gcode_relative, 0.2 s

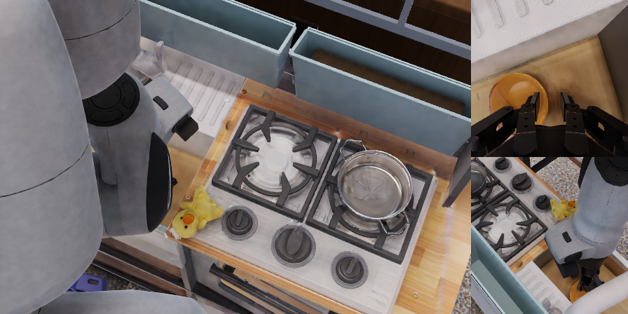R 317 141 -71, 17 8 -98, -33 -93 -14, 28. Camera -10 -157 859, 39 18 -90, 41 -91 0

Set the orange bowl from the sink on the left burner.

G91 G1 X-0.2 Y-0.5 Z-0.8 A-0.2 B0.1 C0.0 S0.1
